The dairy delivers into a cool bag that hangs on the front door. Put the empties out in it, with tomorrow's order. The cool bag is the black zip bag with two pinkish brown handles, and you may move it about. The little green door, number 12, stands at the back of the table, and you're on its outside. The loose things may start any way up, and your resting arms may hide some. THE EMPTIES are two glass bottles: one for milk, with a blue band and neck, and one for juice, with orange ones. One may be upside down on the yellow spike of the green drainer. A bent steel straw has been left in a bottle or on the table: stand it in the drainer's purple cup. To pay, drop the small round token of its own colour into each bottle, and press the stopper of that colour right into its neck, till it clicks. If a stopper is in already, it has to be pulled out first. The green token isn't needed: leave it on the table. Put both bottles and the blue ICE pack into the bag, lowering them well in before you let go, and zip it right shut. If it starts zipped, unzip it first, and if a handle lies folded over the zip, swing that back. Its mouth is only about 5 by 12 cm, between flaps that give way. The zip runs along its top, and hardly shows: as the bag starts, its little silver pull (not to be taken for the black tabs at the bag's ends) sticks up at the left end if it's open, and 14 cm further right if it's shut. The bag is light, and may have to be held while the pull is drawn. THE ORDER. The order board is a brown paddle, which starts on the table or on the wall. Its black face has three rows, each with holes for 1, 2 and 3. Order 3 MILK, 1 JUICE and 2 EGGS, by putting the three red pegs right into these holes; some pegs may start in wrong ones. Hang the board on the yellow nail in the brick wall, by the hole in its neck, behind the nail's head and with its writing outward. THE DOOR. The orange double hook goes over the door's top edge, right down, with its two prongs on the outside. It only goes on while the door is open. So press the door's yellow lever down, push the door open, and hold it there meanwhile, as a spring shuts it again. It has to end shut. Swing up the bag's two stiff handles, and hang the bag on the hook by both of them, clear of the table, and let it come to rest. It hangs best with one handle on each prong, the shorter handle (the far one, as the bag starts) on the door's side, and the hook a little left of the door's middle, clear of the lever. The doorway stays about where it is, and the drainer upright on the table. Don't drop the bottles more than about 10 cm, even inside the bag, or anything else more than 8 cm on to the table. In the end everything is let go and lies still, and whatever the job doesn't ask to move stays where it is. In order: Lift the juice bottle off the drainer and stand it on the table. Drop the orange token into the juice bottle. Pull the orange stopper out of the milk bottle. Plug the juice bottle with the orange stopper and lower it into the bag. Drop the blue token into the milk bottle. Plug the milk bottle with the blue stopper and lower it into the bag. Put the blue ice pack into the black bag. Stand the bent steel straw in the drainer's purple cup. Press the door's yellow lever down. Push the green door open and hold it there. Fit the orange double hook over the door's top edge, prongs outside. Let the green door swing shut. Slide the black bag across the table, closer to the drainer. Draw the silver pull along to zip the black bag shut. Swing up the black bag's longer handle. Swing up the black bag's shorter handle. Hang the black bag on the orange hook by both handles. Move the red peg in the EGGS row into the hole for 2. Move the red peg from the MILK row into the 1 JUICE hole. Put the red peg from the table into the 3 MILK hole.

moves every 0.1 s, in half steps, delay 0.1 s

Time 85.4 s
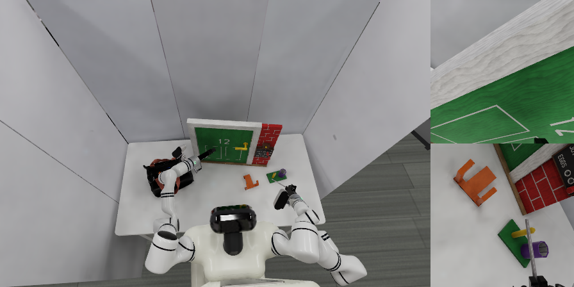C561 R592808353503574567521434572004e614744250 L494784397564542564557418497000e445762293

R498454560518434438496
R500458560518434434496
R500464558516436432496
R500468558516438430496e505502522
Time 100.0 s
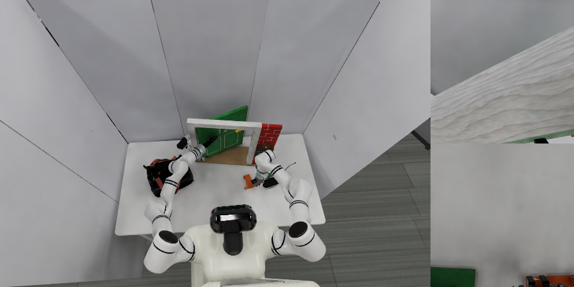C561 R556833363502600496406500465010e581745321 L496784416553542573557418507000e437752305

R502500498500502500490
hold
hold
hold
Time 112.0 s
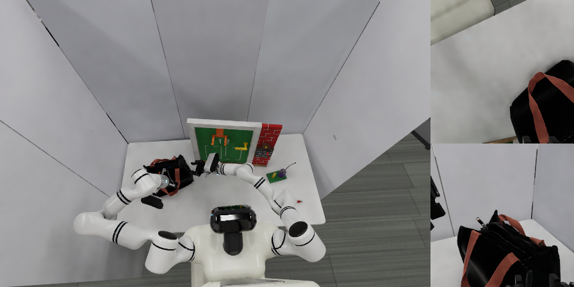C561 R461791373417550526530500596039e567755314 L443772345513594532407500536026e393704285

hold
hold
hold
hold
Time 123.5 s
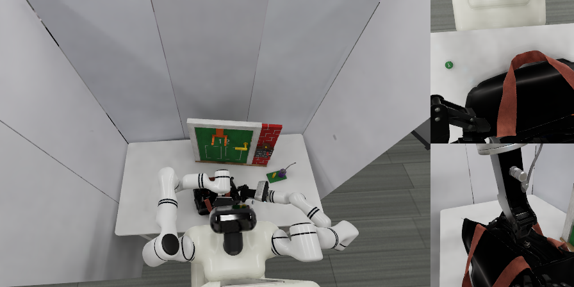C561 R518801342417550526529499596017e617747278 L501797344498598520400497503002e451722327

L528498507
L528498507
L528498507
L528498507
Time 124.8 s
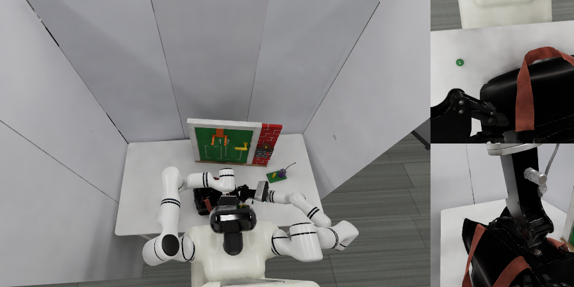C561 R518801342417550526529499596017e617747278 L506797345500598520400499504002e455722327

hold
hold
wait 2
L504500502
L508500502
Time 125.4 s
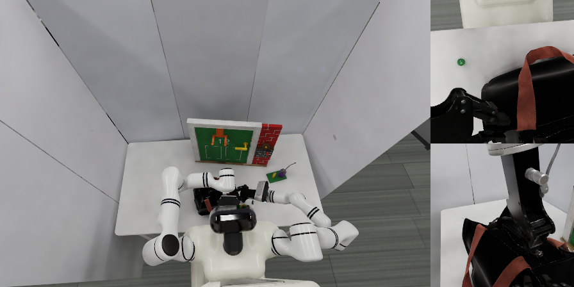C561 R518801342417550526529500596017e617747278 L507797346500598520400499503002e455722327

L506500502
L504498502
hold
hold
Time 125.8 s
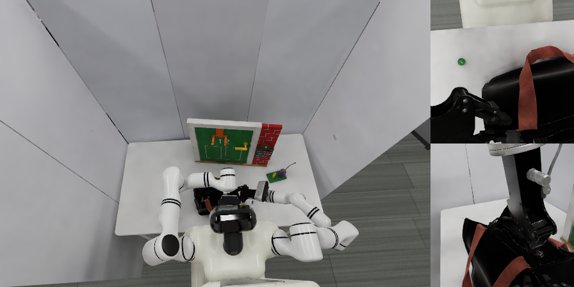C561 R518801342417550526529500596017e617747278 L507797346499598520400499503002e456722327

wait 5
L502500500500500500517
L502500500500500500517
L500500496498500500513
R504500508 L496502492
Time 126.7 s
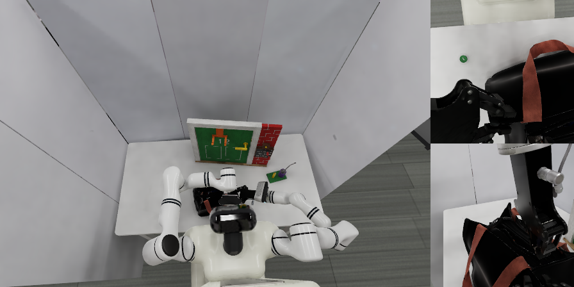C561 R517801341417550524528500596017e617747278 L508797347500598521400499504017e456721327

R504500508 L496502496
R504500508 L496502498
R504500506 L496502498
R504500506 L498474494
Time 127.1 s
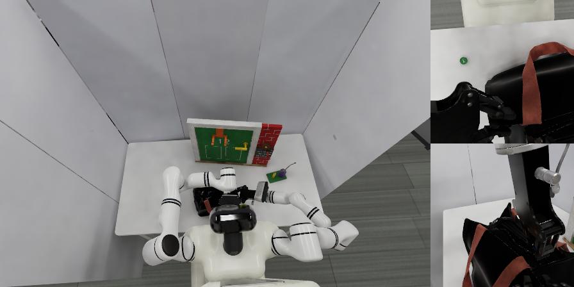C561 R517801341417550525529500596017e617747278 L508797346500598520400499503018e456720327

R502500504 L498446490
R516496504500506500490 L496440488
R530494503500510500490 L488452484
R524496501500508500490 L490472490
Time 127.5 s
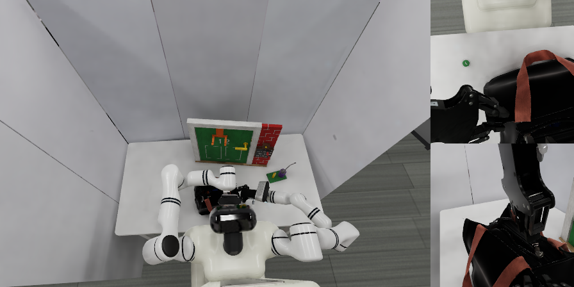C561 R520800342418550528532500595017e618746276 L506787343500598520400499503018e456717328

R522498499498510500490 L492486494
R526498499500512500490 L492492494
R528500501500512500490 L492494494
R522500501500508500490 L494496496
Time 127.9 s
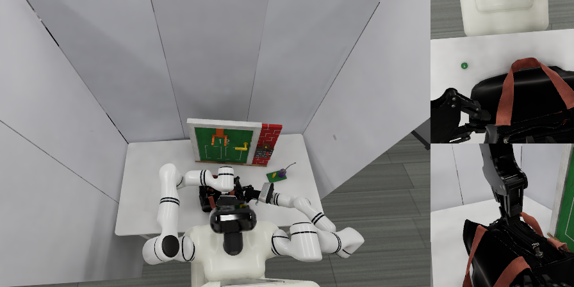C561 R525800342420550534539500592017e619745271 L505785342500598520400499503018e455716328

R518502500500506500490 L494496496
R514504498 L496498496
R512504498500504500490 L496498496
R512506498498504500490 L496498496
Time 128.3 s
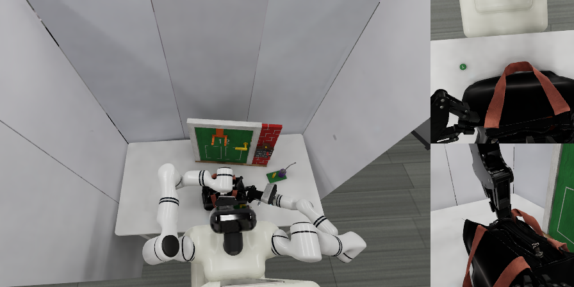C561 R528800342422550537543500590017e619744267 L504784341500598520400499503018e454715328

R512506500500504500490 L494498496
R514504500500504500490 L494498496
R508504498498504500518 L498498498
R502502498500502500518
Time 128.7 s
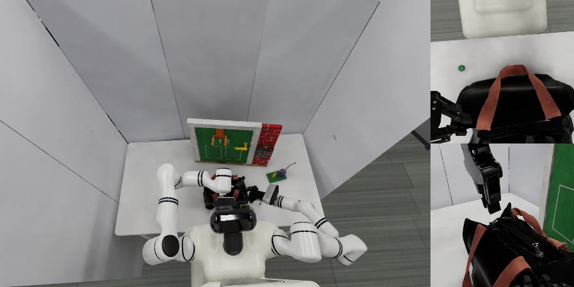C561 R530801343423550539546500589019e619744265 L503784340500598520400499503018e453716328

R500502496500500500515
R498502494
R496502494
R496502494
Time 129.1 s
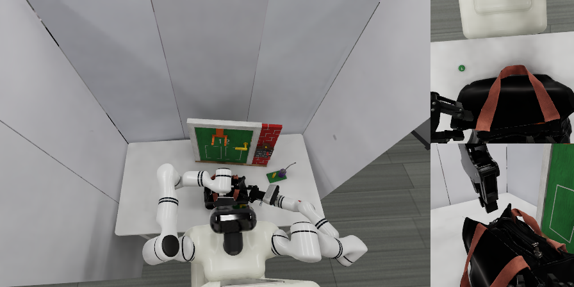C561 R530801343423550540546499589034e619744265 L503784340500598520400499503018e453716328

R496502494
R498502496
hold
hold
hold
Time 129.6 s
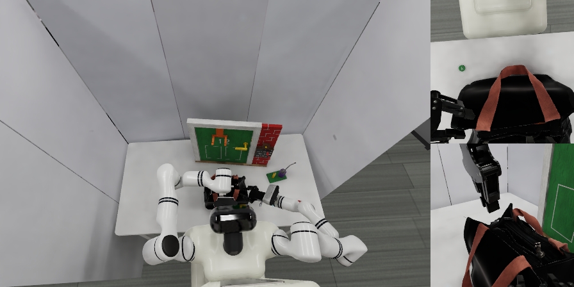C561 R530801343423550540546500589034e619743264 L503784340500598520400499503018e451716328

R528480485500498498500 L492502488494506492516
R559460472 L485504476486512484516
R550462493513482478506 L473510467479516475510
R524470515521466461506 L471510463475520469500
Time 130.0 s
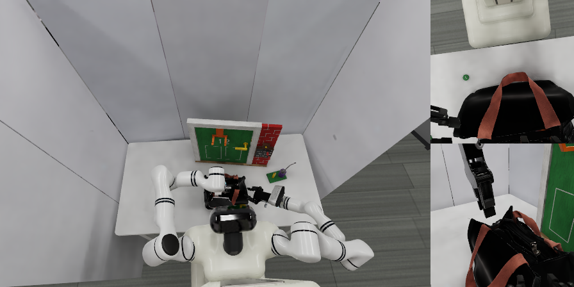C561 R537796340424553537541496591036e623737266 L501784336512599511401510513033e441720325

R503464540535450447500 L465516459479520467500
R499464550540442437500 L465520455485518466500
R491464554542436435500 L467528453495518464500
R488466558542432435500e464440655 L469532455503516462500
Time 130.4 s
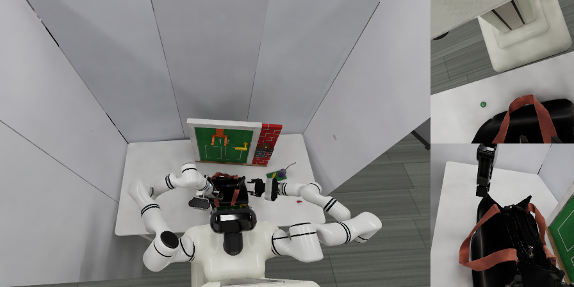C561 R537789348438574525496465594039e625723290 L496788327537593498411536529033e420730311

R481474556534428441500e434452652 L473536457511512464500
R472478557527426445500 L475538461517510466500
R463484553517426448500 L481544471525506471500
R457488553513424450500 L482550482527500473500
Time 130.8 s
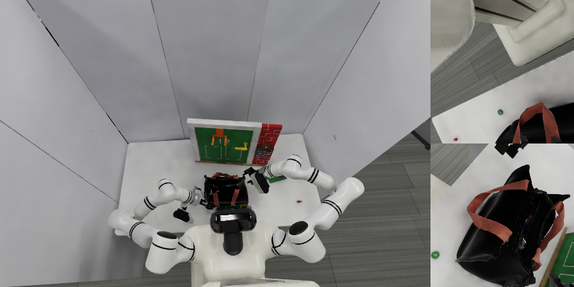C561 R533787359462591514436463567039e610713318 L491795321558581505426549546033e407742284

R457492545509430456500 L488556490529498477500
R459494537507436462500 L490560502531494481500e534538351
R465500527503446470500 L496558510530490485500e549534377
R467506521499456476500 L502554516526486487500
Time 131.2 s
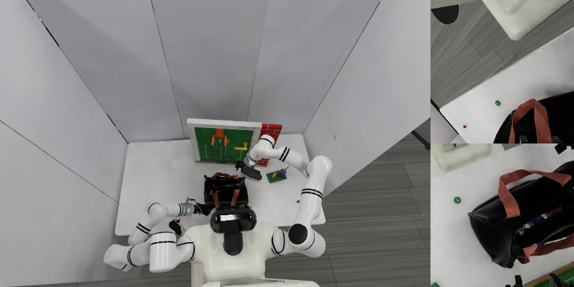C561 R527786368484599507405483526039e586706334 L489806321568569524433546559033e409749256

R476508513498468482500 L504540516520490491500
R478506507498476488500 L504530512514492494500
R488502504498486492500 L504514506508494496500
R494500500 L504504500
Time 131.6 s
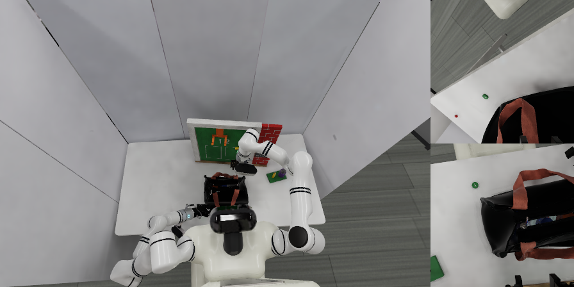C561 R523787370493600503401493509039e573705337 L489813324569563535432541561033e415752245

Re498508500
hold
hold
hold
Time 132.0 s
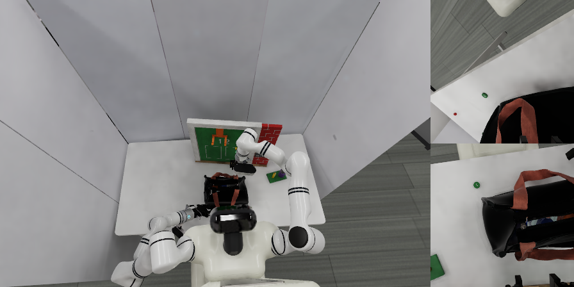C561 R523787369494600503401494508039e572706337 L489813324569563535432541560033e416752244

hold
hold
R502524504 L512510504
R506548504 L524520509
R506566500 L528520511
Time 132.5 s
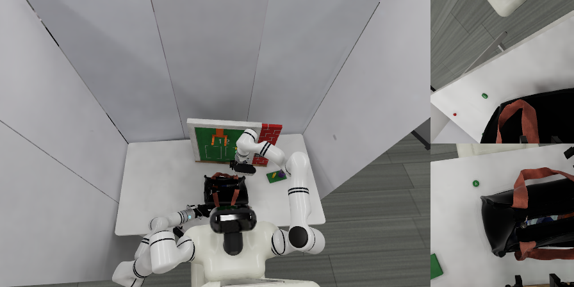C561 R523792370494600504401493508039e572709336 L492815324569563535432542560033e417754245

R500570498 L526516513
R496568498 L522516513
R496560498 L518514510498500498500
R496544498 L514508506
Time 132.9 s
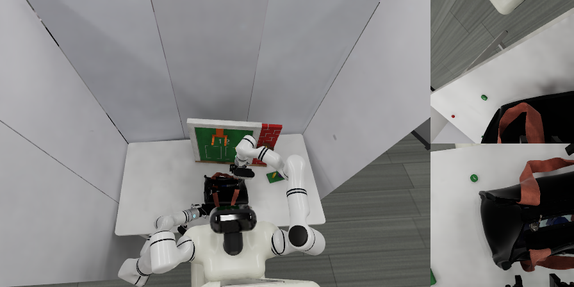C561 R523804371494600504401493508039e571715336 L496819326569563535432542560033e420757248

R498536498 L514508506
R498530500 L514510506
R500528500 L512510506
R498520498 L510504504
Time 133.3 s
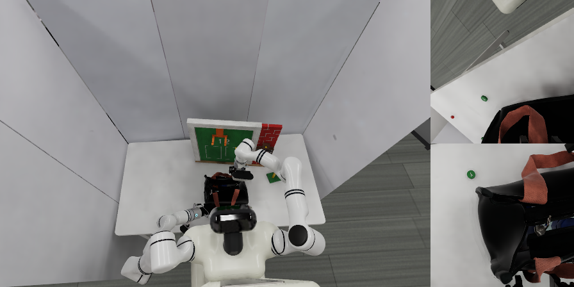C561 R522810371494600504401493508039e569719335 L498821327570563535432543559033e422758249

R500516498 L504500504
R500514500 L502500502
R502516500
R500516498
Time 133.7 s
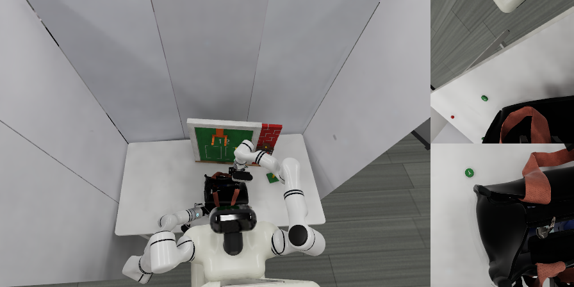C561 R522813371494600504401493508039e568720335 L499821327570563535432543559033e423759250

R500516498
R500516498
R500510496498500502495
R500506494498500502495
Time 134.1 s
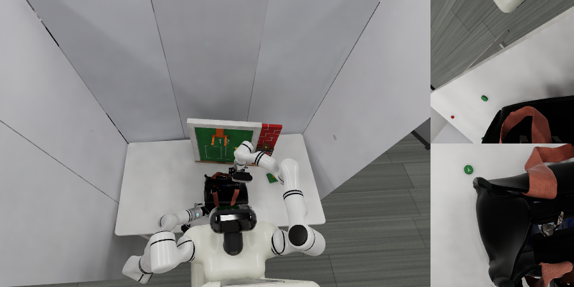C561 R522815371494600504401493508038e568721335 L499821327570563535432543559033e423759250

R498502496498500500495
R498500498500500500495
R498500498500500500495
R500500498500500500495
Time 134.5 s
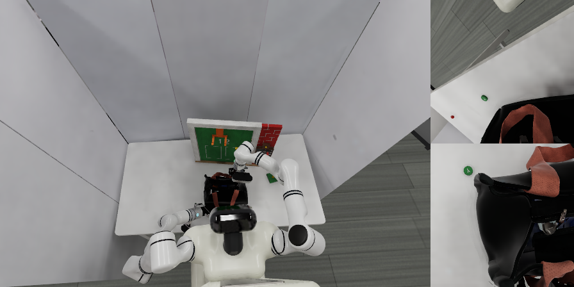C561 R522815371493600503401493508031e568722335 L499821327570563535432543559033e423759250

R502500500500502500495
R500500500500502500495
R500500500500500500495
R500500500500500500495
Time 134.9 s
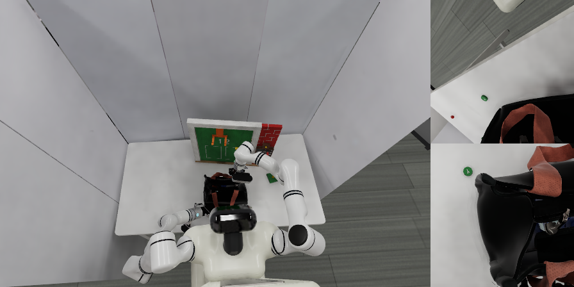C561 R522815371493600503401493509026e568722335 L499821327570563535432543559033e423759250

R500500500500500500495
R500500500500500500495
R500500500500500500508
hold
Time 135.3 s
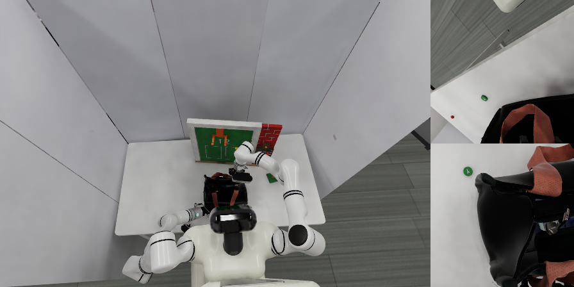C561 R522815371493600503401493509026e568722335 L499821327570563535432543559033e423759250

hold
hold
R500488512500502504500 L498488486486498488500
R501476524500502506500 L497476472473496475500
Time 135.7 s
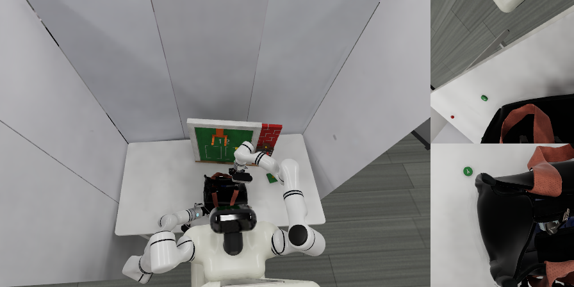C561 R522815371493600503401492509026e569721335 L499820326572561533433547557033e421758250

R501466530504510514500 L495454460453488465500
R501464528507514520500 L499434452439482456500
R503464522509512526500 L501418462429476456500
R506464518509510528500 L501412474419472458500
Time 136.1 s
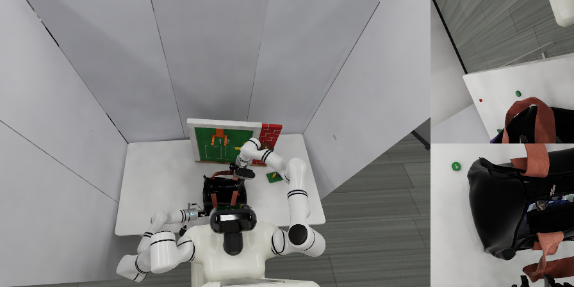C561 R522808376480598508403479515024e578721334 L499808318585549520448583519033e416755252

R508466514507506530500 L500406496419472462500
R506468512507502532500 L498408512417470464500
R506470508507498530500 L495416532417470468500e481490538
R506472504509494530500 L493426542415472472500e483492546
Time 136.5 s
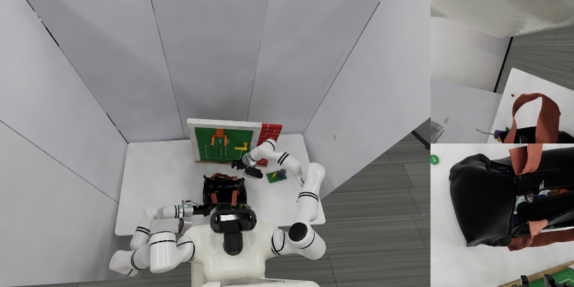C561 R522801378459590513411457513024e593723329 L499789320593535514475585453033e411752257

R504472500513494528500 L495436556417464476500
R506474498517496526500 L494446564418458482500
R502474496521492523500 L492462572418456482500
R504476496521492521500 L490474576419456480500
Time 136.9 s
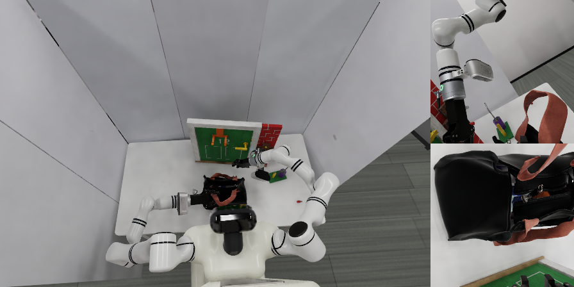C561 R521795378441578520420440501024e604728320 L498778333593530522509539408033e407749264

R502474492524490517500 L490490578423454478500
R504476490524488513500 L492500578427452478500
R502476488526488511500e523532455 L492512568437456478500
R502476488526488509500e519534452 L490516560451460479500e508510504
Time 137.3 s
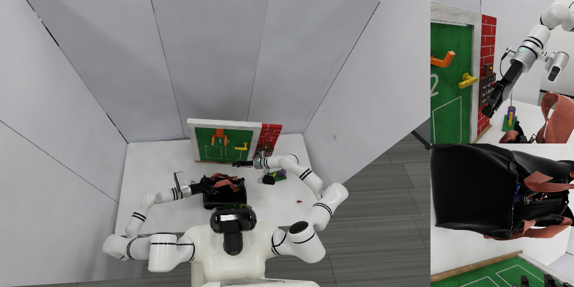C561 R522790376432568528427434482024e611734311 L496778348588531536543482411033e405746269

R498480482528488507500 L493518544462468483495e512514498
R496482484528488507500 L495514530472476487495
R496482482528488507500 L497512520480484489495
R498482482528490505500 L498508516488488492500
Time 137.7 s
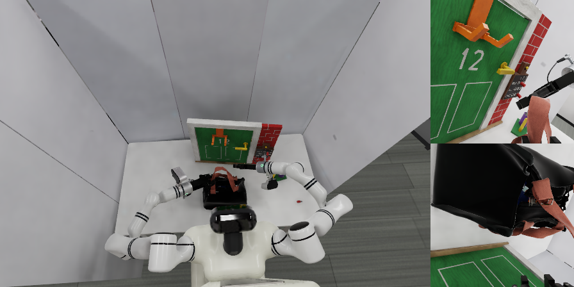C561 R521785373426558534433438460024e614739302 L495781355584531545555458428028e406747269

R499484478528492501500 L500504508494494496500
R499486480530494499500
R497486478532494497500
R499488476530496497500
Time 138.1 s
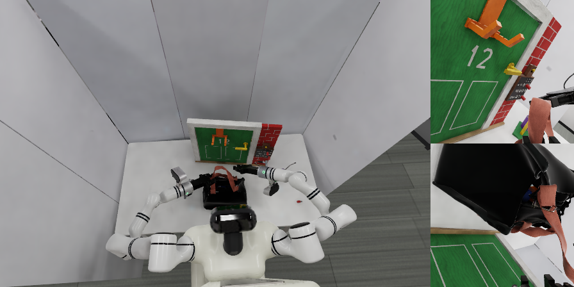C561 R521782369425550542435449444024e617743292 L495781356583530547556455430027e406748269

R499490474530496495500
R499492476530498495500
R497494476530498495500
R497494476528498497500
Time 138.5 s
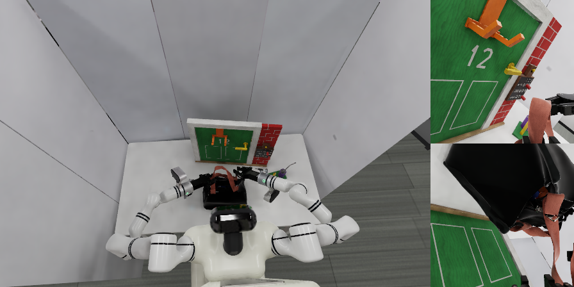C561 R521780364425543551435467432024e617746282 L495781356583530547556455430027e406748269

R499496480522500499500
R498498484518500498500e489516456
R498498492510500500500e491512476
R498498496
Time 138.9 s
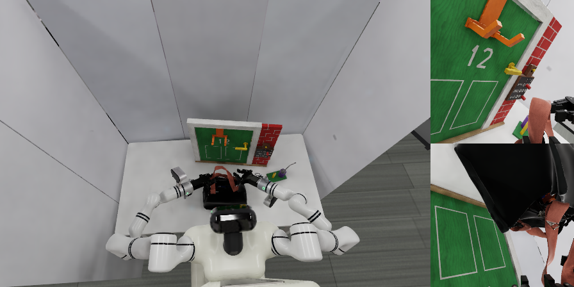C561 R521780361426537555435477428024e616748274 L495781356583531547556455430027e406748269

hold
hold
hold
hold
R508496500488502494514 L500492486512510506500
